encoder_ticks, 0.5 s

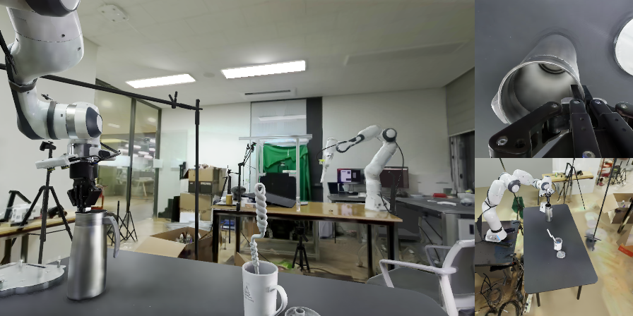R joints 23 36 17 -91 -15 120 45, 550 399 216, -1 -8 -100, 0 100 -8, 5. Camera 92 -317 344, 91 41 8, 41 -91 1
2308,2453,2247,1018,1873,3418,2560,5

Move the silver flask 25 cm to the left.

2307,2453,2249,1018,1871,3417,2561,48
